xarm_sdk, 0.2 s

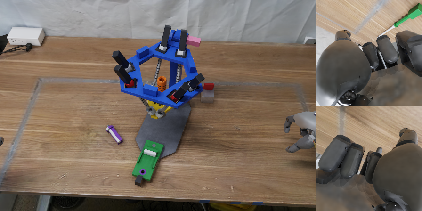R 470 -371 105, 4 5 -100, -99 16 -4, 54, tips -36 -135 237, -33 -200 239, -7 -141 131, 15 -145 126, 32 -144 124. L 397 488 162, 61 -28 -74, 35 93 -6, 42, tips -52 135 239, -50 185 239, -18 134 146, 1 139 144, 16 150 121. Camera 2 10 853, 61 3 -79, 5 -100 1
right.set_servo_cartesian([469.8, -370.7, 104.6, -178.0, 3.5, -98.9])
right.set_gripper_position(481)
right.move_thumb(-36.1, -135.0, 236.7)
right.move_index(-32.6, -200.2, 238.6)
right.move_middle(-6.7, -140.7, 131.4)
right.move_ring(15.2, -145.2, 126.4)
right.move_little(31.7, -144.2, 124.2)
left.set_servo_cartesian([397.0, 488.1, 162.5, -175.3, 41.7, 162.4])
left.set_gripper_position(372)
left.move_thumb(-51.7, 135.2, 238.7)
left.move_index(-49.6, 185.3, 238.8)
left.move_middle(-17.5, 134.4, 146.0)
left.move_ring(1.3, 138.5, 143.5)
left.move_little(16.1, 149.7, 121.4)

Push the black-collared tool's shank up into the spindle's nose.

right.set_servo_cartesian([461.4, -432.6, 97.1, -178.5, -10.9, -98.7])
right.set_gripper_position(496)
right.move_thumb(-36.0, -135.2, 236.6)
right.move_index(-32.5, -200.0, 238.6)
right.move_ring(15.2, -145.2, 126.3)
right.move_little(31.7, -144.1, 124.4)
left.set_servo_cartesian([378.3, 533.9, 129.1, -176.3, 36.4, 173.2])
left.set_gripper_position(397)
left.move_thumb(-51.6, 135.4, 238.6)
left.move_index(-49.5, 185.0, 238.8)
